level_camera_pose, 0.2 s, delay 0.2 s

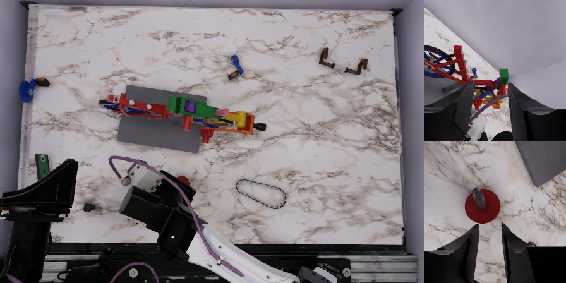R -79 759 -57, -17 90 40, 61 -22 76, 29. L -258 522 -2, 13 1 99, 51 -86 -6, 39. Camera 853, 1 100 8, 100 -1 0
R480690236483590540561478576029 L435630250513501599551414494039

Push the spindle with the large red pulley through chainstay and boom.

R479691234479591535559484579030
